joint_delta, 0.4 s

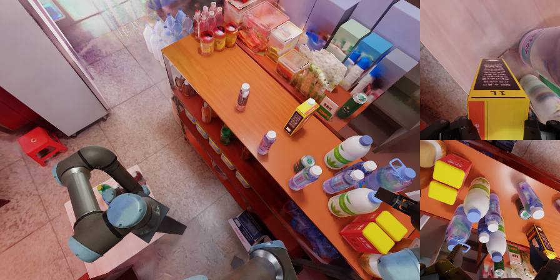R joints 45 -127 110 -96 -71 -41, 372 -364 1227, 48 -1 -87, -1 100 -2, 88. L joints 159 23 95 -217 -99 45, 34 659 217, 19 9 -98, -40 91 0, 51. Camera 63 12 1793, 36 20 -91, 49 -87 0

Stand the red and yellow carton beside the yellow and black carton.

R500500500500500500501 L463370694441499495461
